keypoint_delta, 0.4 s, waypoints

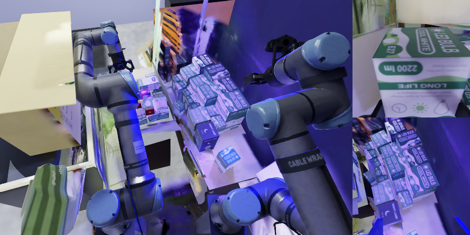R 314 508 481, 1 86 51, 100 -2 1, 88. L -296 878 853, 17 91 -38, 91 0 42, 88. Camera 1135, 2 84 55, 100 -3 0

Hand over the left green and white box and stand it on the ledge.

L500513500
